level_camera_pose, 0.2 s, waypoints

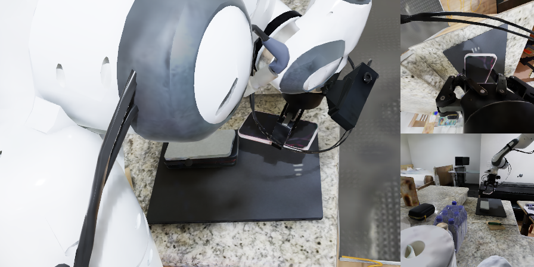R 11 663 636, -32 93 17, -50 -1 -86, 75. Camera 789, -17 69 70, 97 24 0
R503666409468593517450499414075

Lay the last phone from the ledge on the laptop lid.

R499679396463593507481500402035
